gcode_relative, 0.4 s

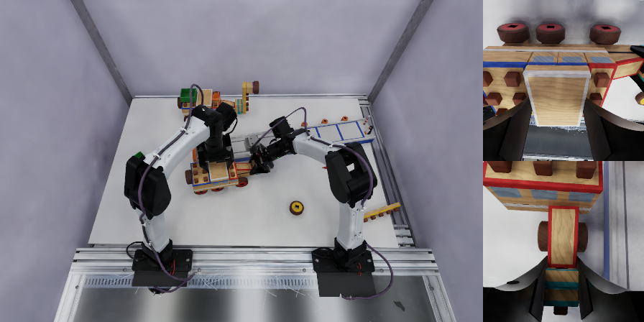R 325 1 73, -17 84 -51, 98 21 2, 31. L 287 119 149, 11 4 -99, 20 -98 -2, 63. Camera -173 15 960, 51 2 -86, 1 -100 -2

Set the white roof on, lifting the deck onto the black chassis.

T1 G91 G1 X0.0 Y0.0 Z0.0 A0.0 B0.0 C0.0 S0.0
T2 G91 G1 X-2.6 Y-1.0 Z0.0 A0.3 B0.0 C-0.5 S22.4
